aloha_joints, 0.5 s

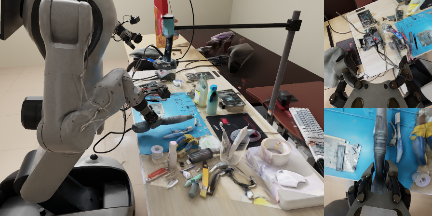R joints -90 -50 38 -130 -79 53 61, 257 -114 45, 54 9 -84, 16 -99 0, 27. L joints 136 -66 -145 -121 35 -50 -37, 257 450 212, 75 -30 -58, -40 -92 -3, 121. Camera 112 -942 618, 17 84 -51, 98 -20 0
[2.365, -1.151, -2.535, -2.113, 0.609, -0.864, -0.651, 1.00, -1.567, -0.873, 0.659, -2.270, -1.375, 0.928, 1.073, 0.22]

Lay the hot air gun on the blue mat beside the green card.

[2.365, -1.151, -2.535, -2.113, 0.609, -0.864, -0.651, 1.00, -1.712, -0.968, 0.775, -2.228, -1.446, 0.838, 1.032, 0.00]
